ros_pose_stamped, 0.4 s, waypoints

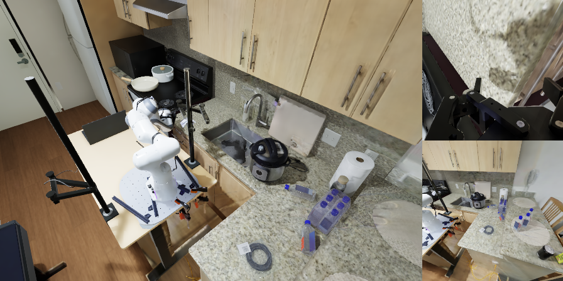R 496 618 180, 77 18 -61, -57 -24 -79, 88. Camera -324 -783 1353, 50 56 -66, 74 -67 0
pose: {position: {x: 0.4963, y: 0.6176, z: 0.1801}, orientation: {x: -0.733, y: 0.518, z: -0.291, w: 0.331}}
gripper: {position: 0.0882}

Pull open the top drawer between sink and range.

pose: {position: {x: 0.5195, y: 0.6258, z: 0.1363}, orientation: {x: -0.723, y: 0.492, z: -0.323, w: 0.362}}
